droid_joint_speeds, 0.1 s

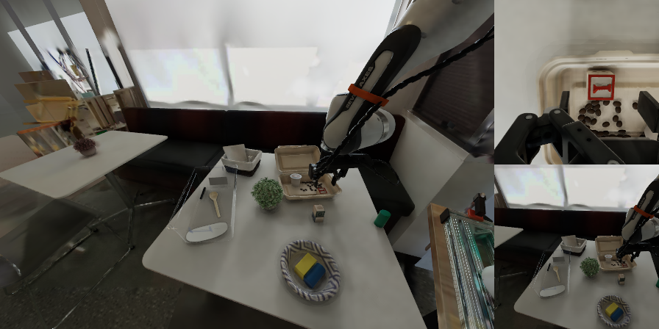R joints -13 24 -6 -142 11 166 20, 433 -163 67, 0 1 -100, 76 65 0, 69. Camera 334 401 518, 56 -62 -56, -77 -63 -7

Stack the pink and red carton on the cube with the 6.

[0.00, 0.05, 0.00, 0.02, 0.01, 0.02, -0.01, 0.23]
